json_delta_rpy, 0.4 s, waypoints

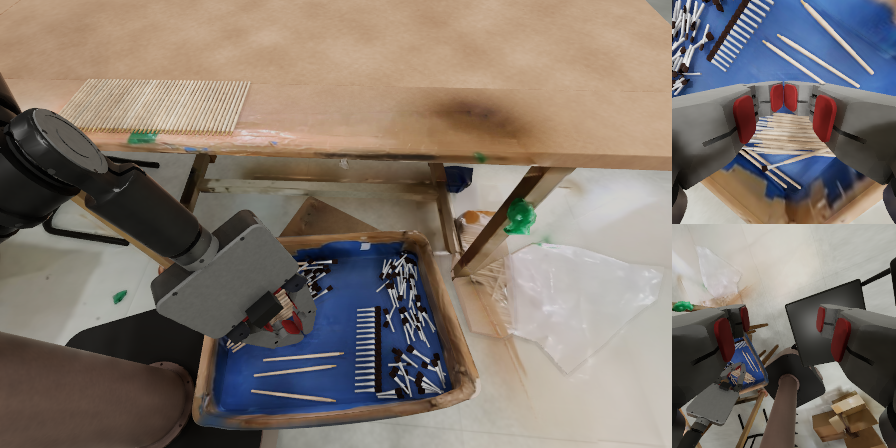R 414 -423 347, 29 -1 -96, -65 -74 -18, 106. L 399 -1 15, 28 -19 -94, -91 -37 -19, 12. Camera 437 -139 562, 13 51 -85, 96 -28 -2

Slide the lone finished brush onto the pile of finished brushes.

{"right": {"rotation": {"roll": 0.0, "pitch": -0.1, "yaw": 0.1}}, "left": {"position": {"x": -0.1, "y": 2.5, "z": -2.2}, "rotation": {"roll": 0.5, "pitch": 0.4, "yaw": 0.0}}}
